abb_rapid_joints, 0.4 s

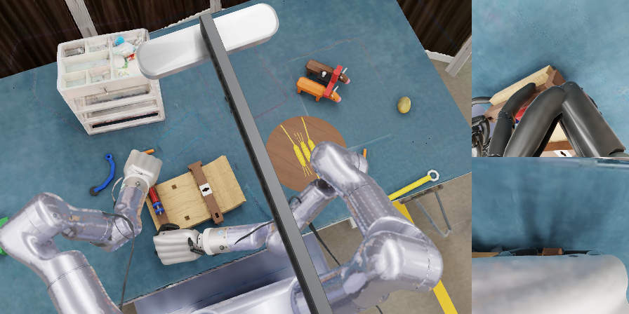R joints 66 -115 6 -83 -66 41 -91, 266 119 26, 34 3 -94, -8 100 0, 33, tips -14 96 115, -32 119 142, -31 74 86, -43 74 67, -58 71 57. L joints -80 -84 4 -95 5 43 63, 406 138 49, -31 -2 -95, 82 -52 -25, 33, tips 21 94 119, 44 118 142, 34 77 77, 47 83 63, 62 81 51. Camera -24 59 1262, 33 -12 -94, -35 -94 0
T_ROB_R: MoveAbsJ [65.6,-114.7,5.9,-83.4,-66.0,40.6,-91.4], vmax, fine, tool0;
T_ROB_R: g_MoveTo 32.9;
T_ROB_R: Set_thumb [-14.1,95.9,115.5];
T_ROB_R: Set_index [-31.8,119.0,142.1];
T_ROB_R: Set_middle [-31.2,74.1,86.2];
T_ROB_R: Set_ring [-42.6,74.2,67.1];
T_ROB_R: Set_little [-58.4,71.2,57.1];
T_ROB_L: MoveAbsJ [-79.6,-83.9,4.1,-94.7,5.2,42.9,62.5], vmax, fine, tool0;
T_ROB_L: g_MoveTo 32.7;
T_ROB_L: Set_thumb [21.1,94.2,119.4];
T_ROB_L: Set_index [44.4,117.7,142.1];
T_ROB_L: Set_middle [33.7,76.9,77.0];
T_ROB_L: Set_ring [46.7,83.5,62.6];
T_ROB_L: Set_little [61.6,80.7,51.3];

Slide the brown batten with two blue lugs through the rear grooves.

T_ROB_R: MoveAbsJ [65.9,-113.1,6.4,-87.8,-62.3,41.4,-95.9], vmax, fine, tool0;
T_ROB_R: g_MoveTo 31.8;
T_ROB_R: Set_thumb [-14.4,95.5,116.2];
T_ROB_R: Set_index [-31.8,119.2,142.2];
T_ROB_R: Set_middle [-31.2,74.1,86.0];
T_ROB_L: MoveAbsJ [-80.7,-81.8,4.2,-95.5,3.9,40.9,62.7], vmax, fine, tool0;
T_ROB_L: g_MoveTo 29.8;
T_ROB_L: Set_thumb [21.4,93.7,120.2];
T_ROB_L: Set_index [44.4,118.1,142.2];
